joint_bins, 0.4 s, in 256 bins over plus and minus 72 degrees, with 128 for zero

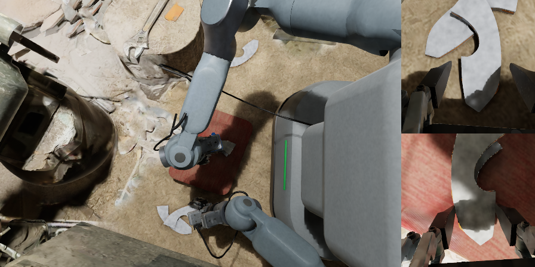R joints -12 67 -65 85 -40 39 -71, 300 -36 96, -18 -3 -98, -32 95 3, 50. L joints 78 -68 3 -94 -50 16 -51, 338 205 32, 53 21 -83, 29 -96 -5, 69. Camera 301 -15 1058, 2 -9 -100, -100 -5 -1

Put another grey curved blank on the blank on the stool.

132 133 118 121 126 124 137 24 127 126 128 133 129 125 130 175
